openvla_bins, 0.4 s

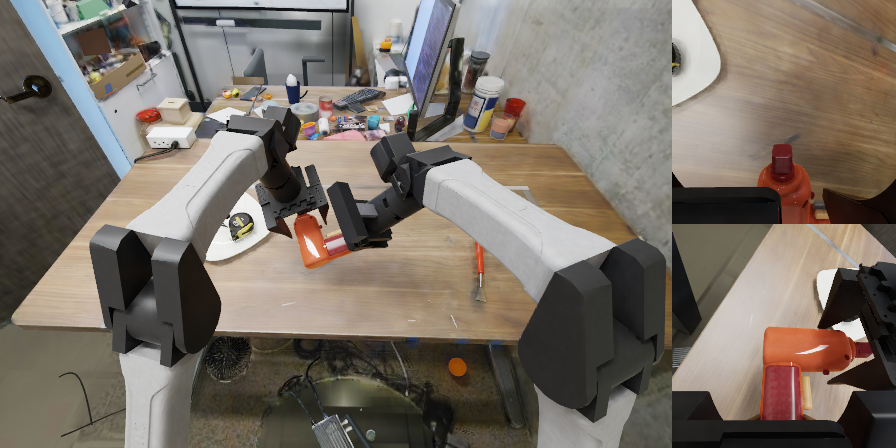R 36 32 631, -64 45 62, -32 -89 32, 37. L -60 7 651, 21 38 90, 93 -37 -6, 74. Camera 623, 0 -69 -72

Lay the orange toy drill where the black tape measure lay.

128 128 128 128 128 128 0 128 128 128 128 128 127 113
